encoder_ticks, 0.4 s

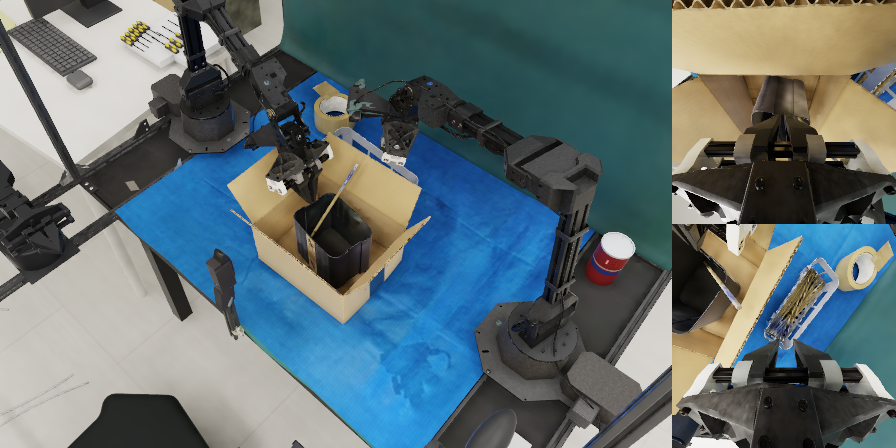R joints -15 11 0 2 61 -50, 117 -13 196, 5 31 -95, 82 53 22, 19. L joints -9 4 20 1 46 169, -65 50 143, -4 -33 -94, 100 2 -5, 0. Camera -617 -523 1074, 46 41 -79, 67 -74 0
1881,2173,2047,2068,2741,1478,19,1945,2099,2274,2055,2577,3972,0

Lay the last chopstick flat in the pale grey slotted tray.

2027,2095,2049,1898,2789,1335,20,1948,2106,2274,2051,2585,3975,0
